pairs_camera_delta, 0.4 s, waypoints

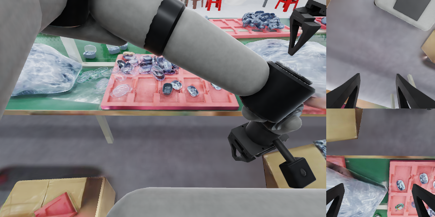R 334 -131 357, 0 69 72, -100 0 1, 89. L 203 111 406, 0 65 76, -92 30 -26, 46. Base. Camera 455, 0 -70 -72

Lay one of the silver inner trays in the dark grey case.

R: position x=+0 y=+0 z=+0 grip=-1 | L: rotation rx=+0.0 ry=+0.1 rz=+0.0 grip=+1 | base forward=+19 left=-2 turn_left=+0.0
